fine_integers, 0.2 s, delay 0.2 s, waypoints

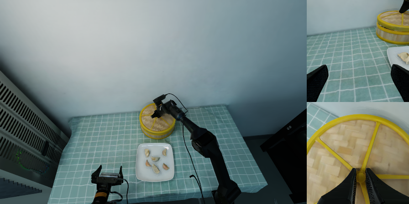R 509 -16 137, 44 24 -86, 48 -88 0, 15. L 172 272 152, 94 -10 -34, -14 -99 -9, 99. Camera -87 51 953, 65 -4 -75, -10 -99 -3
50876,-1554,13741,-28210,-7274,-7614,1469,17175,27174,15170,25536,-2553,18037,9934

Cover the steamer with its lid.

51072,-1593,12675,-28327,-7321,-7430,0,17179,27165,15178,25529,-2548,18035,9940
